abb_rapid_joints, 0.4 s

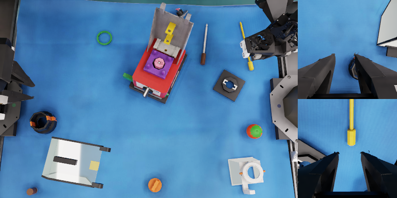R joints -45 -19 55 2 54 35, 143 -325 75, 0 0 -100, 14 -99 0, 26. L joints -8 -50 47 2 61 -7, -9 262 227, 0 -49 -87, -100 -1 1, 22. Camera -153 3 790, 22 -1 -97, 1 -100 1
T_ROB_R: MoveAbsJ [-45.1,-19.2,54.9,1.5,53.6,34.8], vmax, fine, tool0;
T_ROB_R: g_MoveTo 26.3;
T_ROB_L: MoveAbsJ [-7.8,-50.5,47.4,1.5,61.5,-6.6], vmax, fine, tool0;
T_ROB_L: g_MoveTo 22.4;

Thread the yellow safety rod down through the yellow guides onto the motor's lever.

T_ROB_R: MoveAbsJ [-45.4,-17.9,55.6,2.4,53.1,34.5], vmax, fine, tool0;
T_ROB_R: g_MoveTo 27.4;
T_ROB_L: g_MoveTo 23.5;
